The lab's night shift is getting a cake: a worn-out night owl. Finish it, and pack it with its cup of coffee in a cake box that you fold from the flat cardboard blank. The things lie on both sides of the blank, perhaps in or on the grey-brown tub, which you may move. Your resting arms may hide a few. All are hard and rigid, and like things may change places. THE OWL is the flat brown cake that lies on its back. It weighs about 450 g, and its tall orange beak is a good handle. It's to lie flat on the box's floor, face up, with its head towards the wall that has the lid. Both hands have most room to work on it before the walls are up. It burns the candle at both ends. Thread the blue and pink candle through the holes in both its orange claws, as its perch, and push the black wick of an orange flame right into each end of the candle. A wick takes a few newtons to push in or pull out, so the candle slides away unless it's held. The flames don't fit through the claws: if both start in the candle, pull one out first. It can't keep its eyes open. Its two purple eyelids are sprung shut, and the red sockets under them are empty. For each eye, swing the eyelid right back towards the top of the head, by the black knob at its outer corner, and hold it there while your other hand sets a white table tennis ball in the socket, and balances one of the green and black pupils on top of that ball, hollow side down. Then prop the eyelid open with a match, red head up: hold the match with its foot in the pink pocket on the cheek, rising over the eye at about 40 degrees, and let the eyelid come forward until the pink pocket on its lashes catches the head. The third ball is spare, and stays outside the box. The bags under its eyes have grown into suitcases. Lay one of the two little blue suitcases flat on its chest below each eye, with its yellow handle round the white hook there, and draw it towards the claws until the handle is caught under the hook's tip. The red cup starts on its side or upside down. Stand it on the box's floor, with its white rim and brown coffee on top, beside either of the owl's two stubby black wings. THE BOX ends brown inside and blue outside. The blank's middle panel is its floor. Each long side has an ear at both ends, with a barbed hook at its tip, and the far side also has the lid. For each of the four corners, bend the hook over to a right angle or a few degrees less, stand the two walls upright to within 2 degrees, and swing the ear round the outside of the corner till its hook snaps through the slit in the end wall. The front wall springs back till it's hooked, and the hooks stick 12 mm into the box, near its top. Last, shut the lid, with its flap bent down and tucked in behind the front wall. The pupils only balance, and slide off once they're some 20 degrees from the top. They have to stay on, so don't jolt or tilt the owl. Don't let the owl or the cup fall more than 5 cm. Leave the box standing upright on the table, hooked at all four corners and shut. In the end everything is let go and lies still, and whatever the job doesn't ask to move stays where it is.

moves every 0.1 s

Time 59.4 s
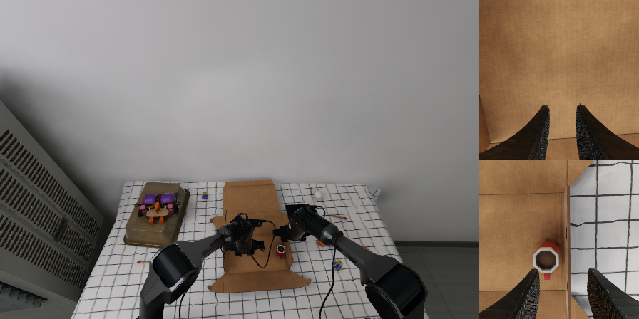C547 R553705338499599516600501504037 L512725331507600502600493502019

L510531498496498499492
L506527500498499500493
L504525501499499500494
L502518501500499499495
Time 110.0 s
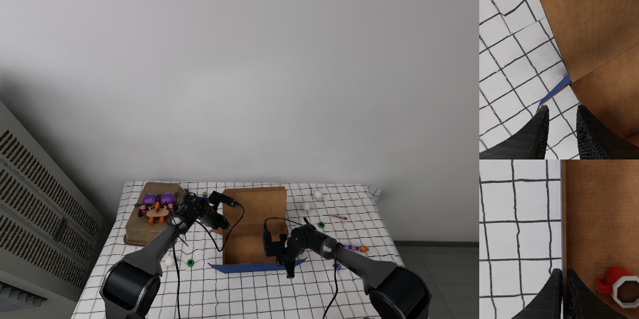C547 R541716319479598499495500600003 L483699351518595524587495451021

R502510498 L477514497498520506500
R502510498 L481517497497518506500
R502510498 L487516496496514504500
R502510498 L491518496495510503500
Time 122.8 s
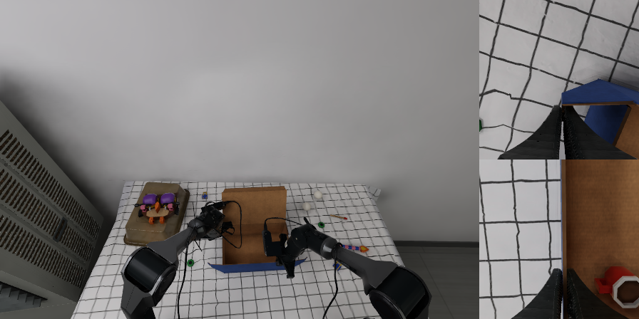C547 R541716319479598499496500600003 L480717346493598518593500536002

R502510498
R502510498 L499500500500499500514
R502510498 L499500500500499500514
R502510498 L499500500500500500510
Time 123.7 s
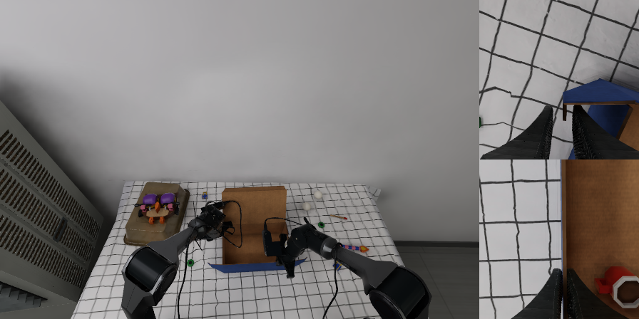C547 R541716319479598499496500600003 L480717346493598517593501538015

R502510498 L502478497
R502510498 L502474496
R502510498 L502479497
R502510498 L502487498
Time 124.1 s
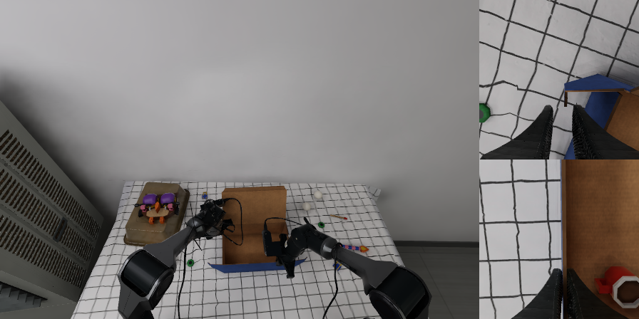C547 R541716319479598499496500600003 L480712345492598516592501538015

R502510498 L502492499
R502510498 L502494500
R502510498 L502494500
R502510498 L502494500
R502510498 L502494500
R502510498 L502494500
R502510497 L502494500
R502510497 L502494500
R502510498 L501494500
R502510498 L501495500
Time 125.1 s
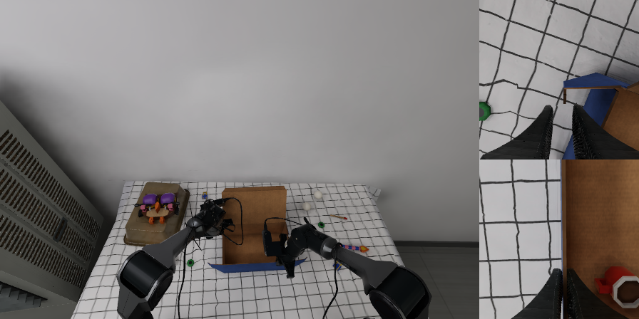C547 R541716319479598499496500600003 L481711345492598517592501538015

R502510498 L501497500
R502510498 L501498500
R502510498 L500498500
R502510498 L500498500
R502510497 L500498500
R502510497 L500498500
R502510498 L500498500
R502510498
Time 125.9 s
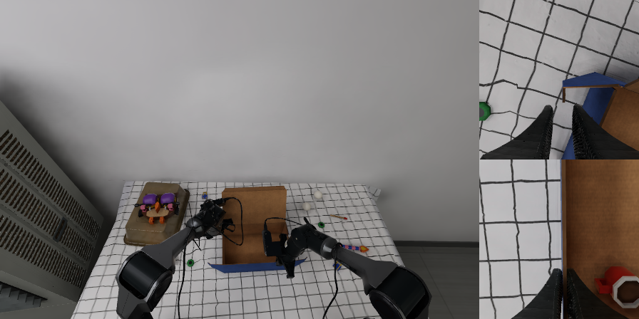C547 R541716319479598499496500600003 L481710345493598517593500537015

R502510498
R502510498
R502510498
R502510497
R502510498 L502500502502508500540
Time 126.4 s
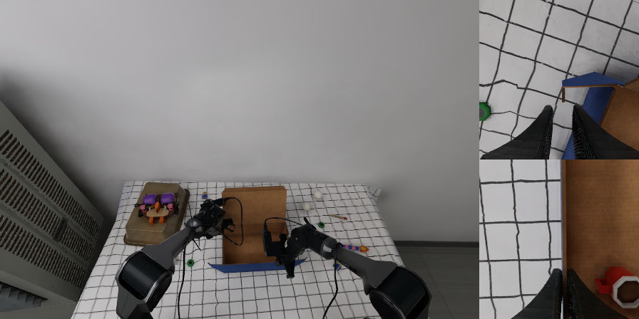C547 R541716319479598499496500600003 L481710345493598517593500536023

R502510498 L504501505505515500540
R502510497 L505501507506521500529
R502510497 L506502509507522499509
R502510498 L507502510507523499500
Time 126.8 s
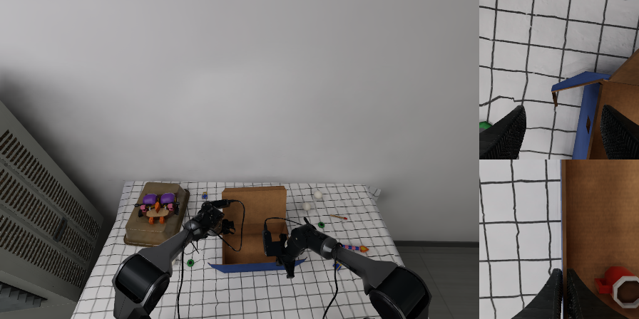C547 R541716319479598499496500600003 L482710346498597523599499515058

R502510498 L506502510507523499500
R502510498 L506501510507523499500
R502510498 L506501510507523499500
R502510498 L506501510508523499500
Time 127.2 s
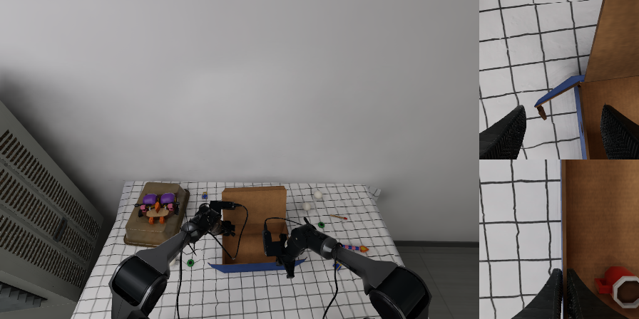C547 R541716319479598499496500600003 L485710349506596529599497488058

R502510498 L506501510508522500500
R502510497 L506501511508522500500
R502510497 L505500511508522499500
R502510498 L505501511507522499500
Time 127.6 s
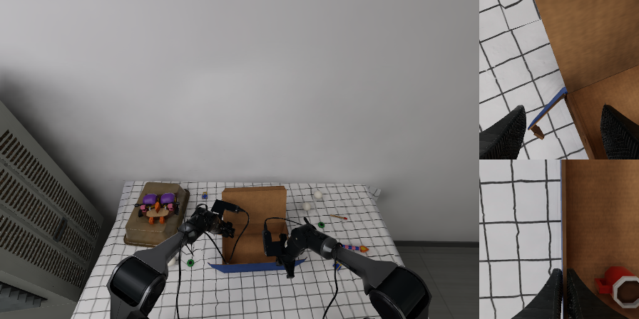C547 R541716319479598499496500600003 L487710351515593533593498463058

R502510498 L505502510507522499500
R502510498 L503501508505515500500
R502510498 L501503505503507500500
R502510497 L500511503
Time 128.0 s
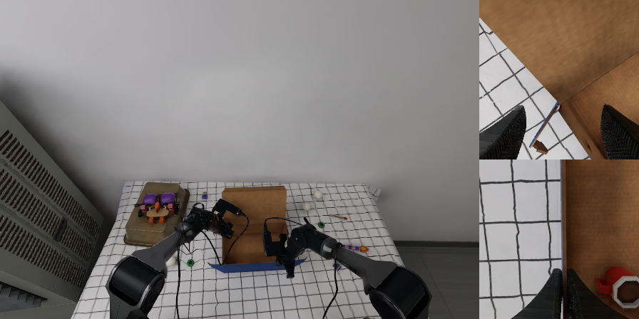C547 R541716319479598499496500600003 L489709352521592534585500447058

R502510498 L499518503
R502510498 L499522502501500500500
R502510497 L499518502
R502510498 L499514500500495500489
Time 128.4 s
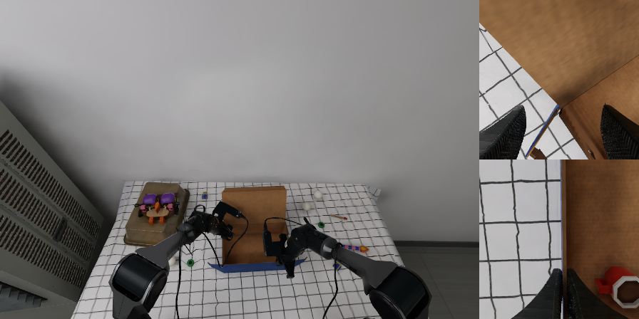C547 R541716319479598499496500600003 L489713353522591535585500447056

R502510498 L500511498500491499489
R502510497 L500509495500486499487
R502510497 L500508494500484500492
R502510498 L500506496500482500490
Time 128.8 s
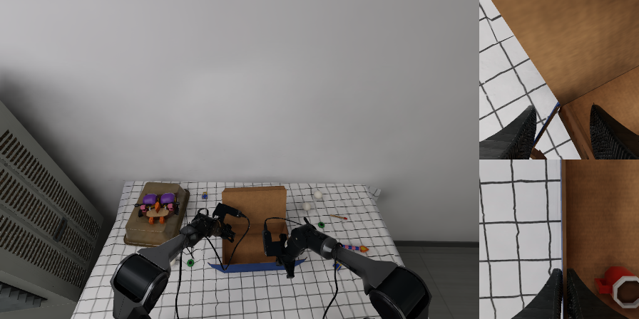C547 R541716319479598499496500600003 L489715352517591538591500460040

R502510498 L500505496499482499493
R502510498 L500505496499482499500
R502510498 L500506496499482500500
R502510497 L500506495498482500493
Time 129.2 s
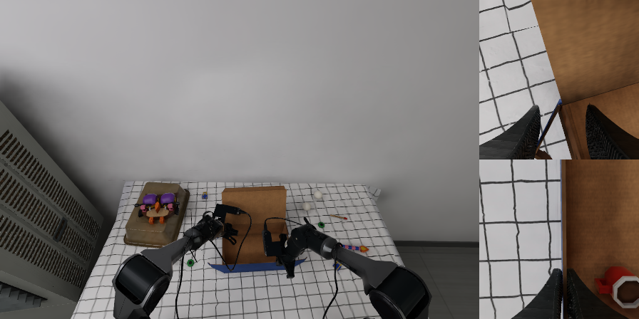C547 R541716319479598499495500600003 L489715352510590542598499478033

R502510497 L500506496498482500493
R502510498 L501506496498483500489
R502510498 L503506496498484500492
R502510498 L505506496498487500500
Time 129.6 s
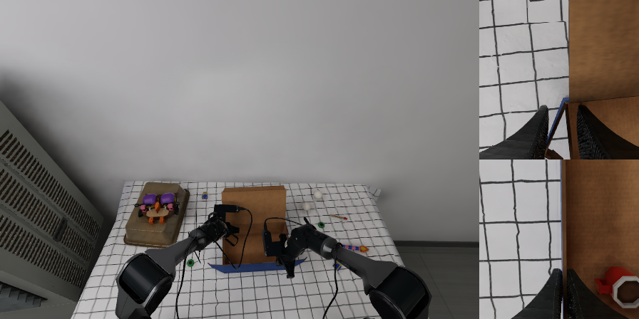C547 R541716319479598499495500600003 L488714351502591542600499496022

R502510498 L508506496498489500500
R502510498 L507506496498493500500
R502510498 L506506497499496500500
R502510498 L504506498499499500479
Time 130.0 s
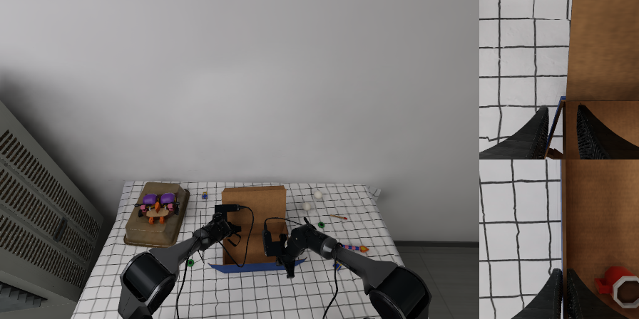C547 R541716319479598499495500600003 L489714351499591542600500504015

R502510498 L504506498499500500479
R502510498 L505506498499500500492
R503510497 L504506499
R503510497 L504506499
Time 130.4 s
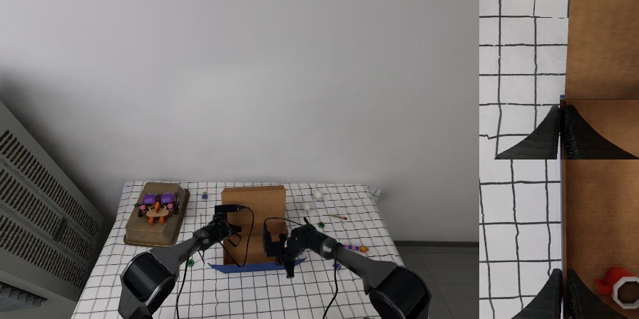C547 R541716319478598499495500600003 L489715351498591541600500505005

R503510497 L504506499
R503510497 L504506499
R503510497 L504506499
R503510497 L504506499
R503510497 L504505499
R504510497 L504505498
R503510497 L504505498
R503510497 L503505498
R503510497 L503505498
R503510497 L504505498
R503510497 L503505498
R503510497 L502505498500501500518
R503510497 L500505498499500499518
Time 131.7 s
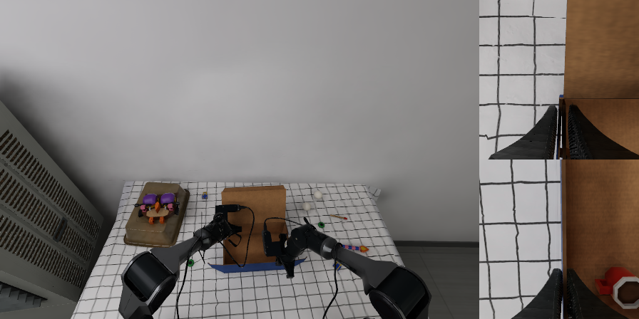C547 R541716319478598499495500600003 L490715351498591541600500504015

R503510497 L499505498499500499513
R503510497 L496503500
R503510497 L496493500
R503510497 L496482501
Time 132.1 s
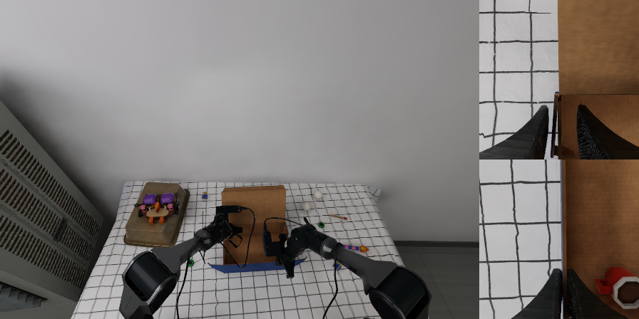C547 R541716319478598499495500600003 L490715350499592540600499504022

R503510497 L495474501
R503510497 L495467502
R503510497 L495476502
R503510497 L495486502
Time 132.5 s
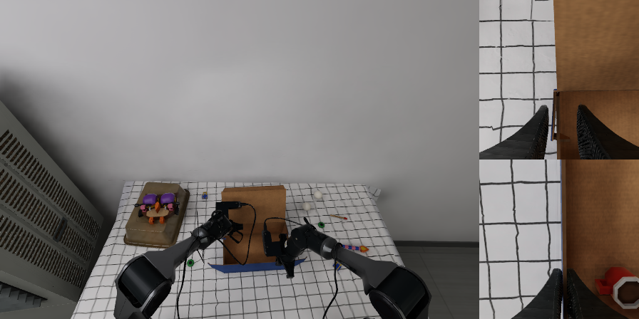C547 R541716319478598499495500600003 L491708350499592540600499503022

R503510497 L495493502
R503510497 L495494502
R503510497 L495494502
R503510497 L496495502
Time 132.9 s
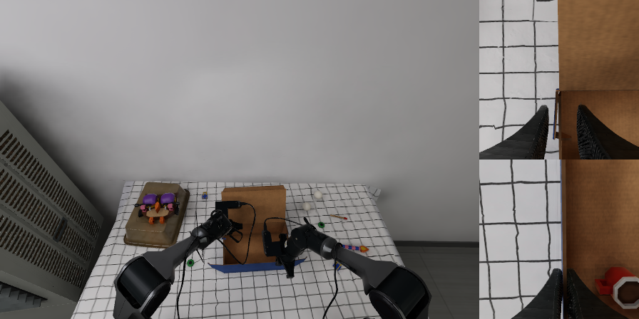C547 R541716319478598499495500600003 L490707350499592540600499504022

R503510497 L497496502
R503510497 L497497502
R503510497 L497496502
R503510497 L497497502
R503510497 L497497502
R503510497 L497497502
R503510497 L497497502
R503510497 L497497502
R503510497 L498497501
R503510497 L499497501
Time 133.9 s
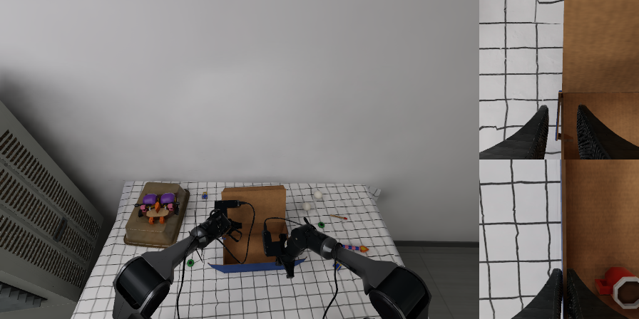C547 R541716319478598499495500600003 L490707350499592540600499504022

R503510497
R503510497
R503510497
R503510497
R503510497 L495501493498494498500
R503510497 L490503485495488496500
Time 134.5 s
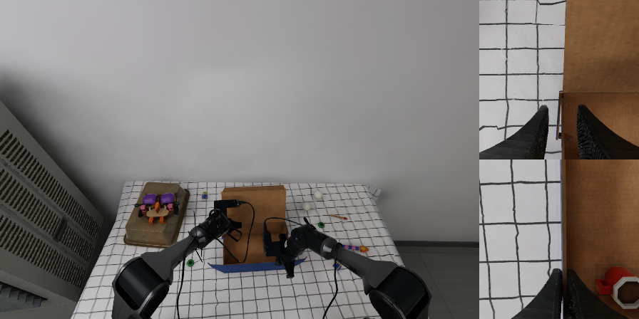C547 R541716319478598499495500600003 L489706350499592540600498506022

R503510497 L486505479493483495500
R504510497 L484508475491480495500
R503510497 L485508473490480495500
R503510497 L486507473490480495500
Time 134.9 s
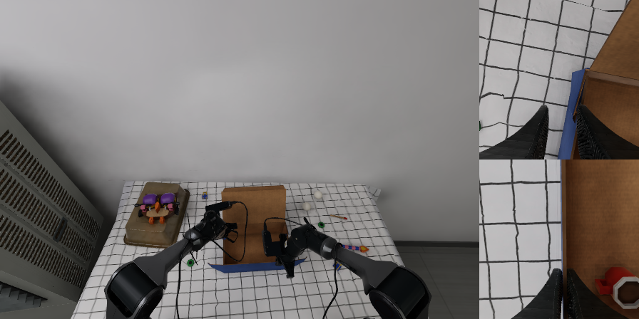C547 R541716319478598499495500600003 L485706343497595532596494526022

R503510497 L487507472490480495500
R503510497 L487507472490479495500
R503510497 L488507471490479495500
R503510497 L488506471490480495500
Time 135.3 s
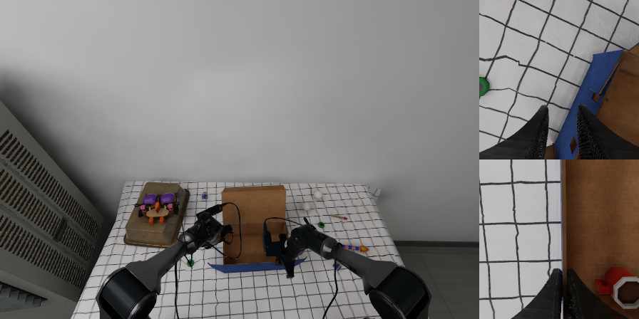C547 R541716319478598499495500600003 L481707336498597523588491547022

R503510497 L489506471490480496500
R504510497 L490506470490480496500
R504510497 L491506471490481497500
R503510497 L493505474491483497500
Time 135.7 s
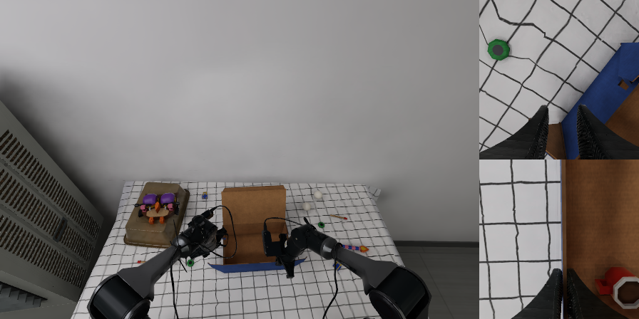C547 R541716319478598499495500600003 L479707328499599513576492564022

R503510497 L494505478492486498500
R503510497 L495505484494490499500
R503510497 L496504486495492500500
R503510497 L496504486495493500500
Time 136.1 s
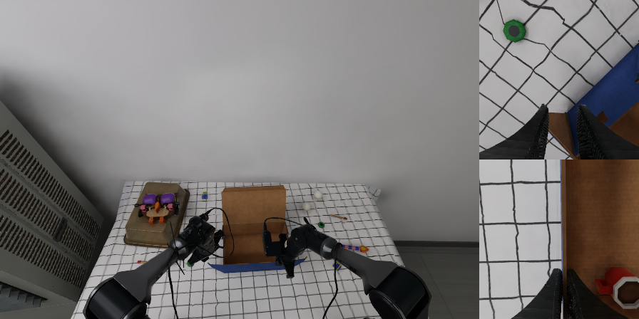C547 R541716319478598499495500600003 L478707324500600509569494572022

R503510497 L496504486495492499500
R503510497 L496505485494492499500
R504510497 L496505485494492500500
R504510497 L496504486495493500500
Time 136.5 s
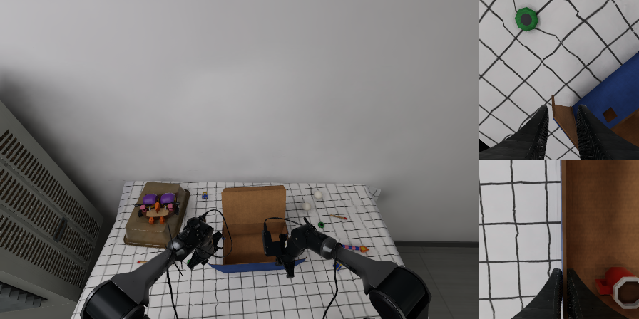C547 R541716319478598499495500600003 L477707321501600505564496577022

R503510497 L496504490496495500500
R503510497 L497504492497497501500
R504510497 L497505494497498501500
R504510497 L497505494498498501500
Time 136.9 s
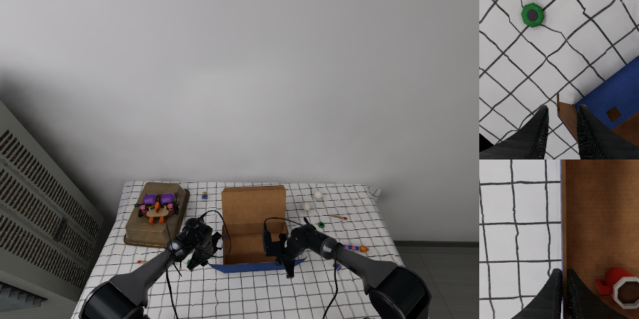C547 R541716319478598499495500600003 L477707320501600504562496579022

R503510497 L497504495
R503510497 L497504495
R503510497 L498504495
R503510497 L498504495
R504510497 L498505495
R504510497 L497505495
R503510497 L497504495
R503510497 L498504496
R503510497 L498504496
R503510497 L498504496
R504510497 L498504496
R504510497 L498504496
R503510497 L498504496
R503510497 L498504496
R503510497 L499503497
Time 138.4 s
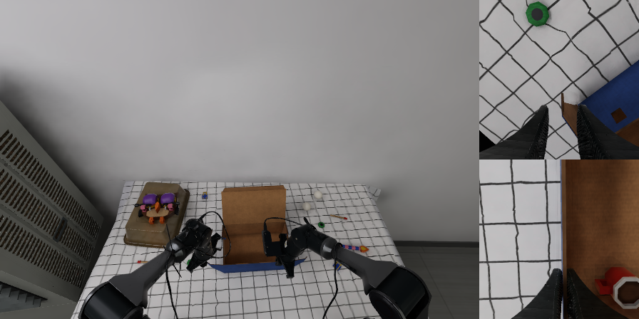C547 R541716319478598499495500600003 L477707319501600503561497579022

R504510497 L499502498
R504510497
R503510497
R504510497
R504510497 L499508500498499500500
R503510497 L500514501498498500500
R503510497 L500513501
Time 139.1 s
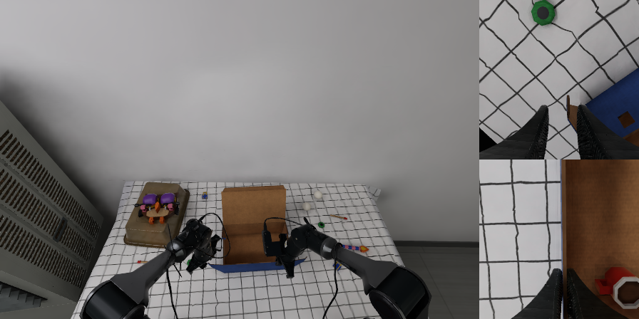C547 R541716319478598499495500600003 L476709318500600500560500580022

R504510497 L501514502498498500500
R504510497 L501513503
R503510497 L501513503499498500500
R503510497 L501510503
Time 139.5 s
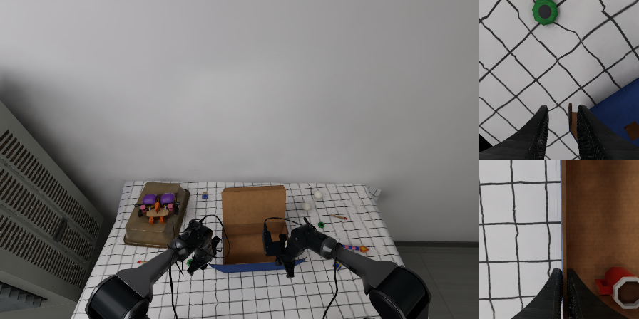C547 R541716319478598499495500600003 L476713318500600498559502581022

R504510497 L501509503500498500500
R504510497 L501510503499498499500
R503510497 L501511503
R504510497 L501512503499498499500
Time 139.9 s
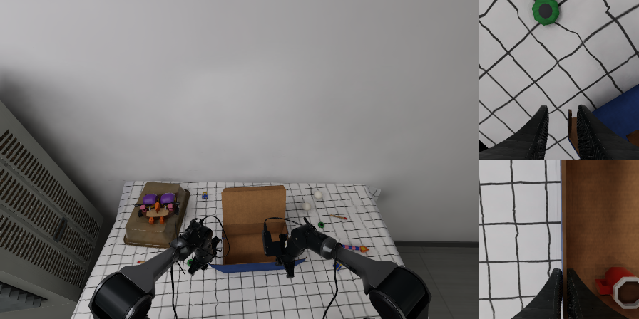C547 R541716319478598499495500600003 L476715319500600497557502582022

R504510497 L501510502
R503510497 L501507502
R503510497 L501504502
R504510497 L501503503
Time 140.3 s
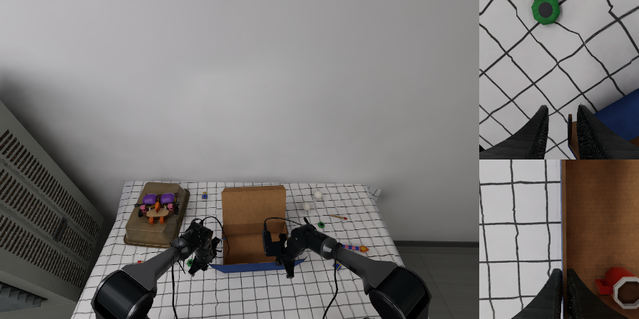C547 R541716319478598499495500600003 L476717319500600497556503583022

R504510497 L501503502
R503510497 L501503502
R503510497 L501503502
R504510497 L501503502
R504510497 L501503502
R503510497 L501502502
R504510497
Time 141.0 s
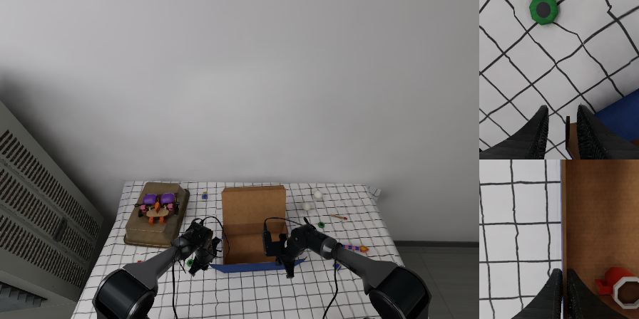C547 R541716319478598499495500600003 L476717319500600497556502583022

R504510497
R503510497
R503510497
R504510497 L500500501500500500478
R504510497 L500500501500500500478
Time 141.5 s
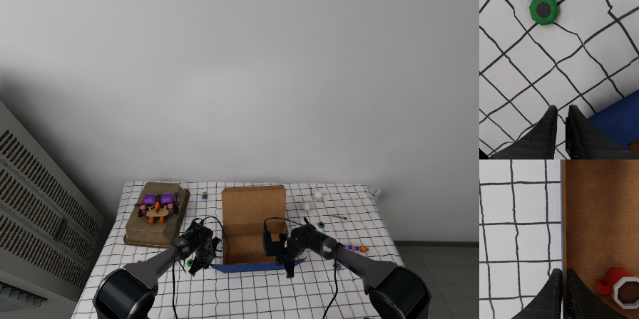C547 R541716319478598499495500600003 L476717319500600497556502583006

R503510497 L500500500500500500492
R503510497
R504510497
R504510497
R504510497 L501499502500508500498
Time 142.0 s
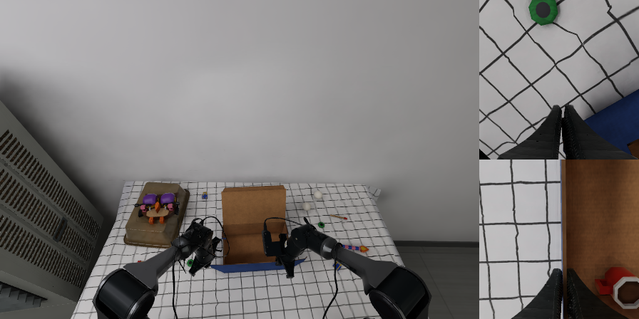C547 R541716319478598499495500600003 L476717319500600497556502583003

R504510497 L501499503500515500498
R503510497 L502499504500521500498
R503510497 L503499505501523500498
R504510497 L504499506501523500498
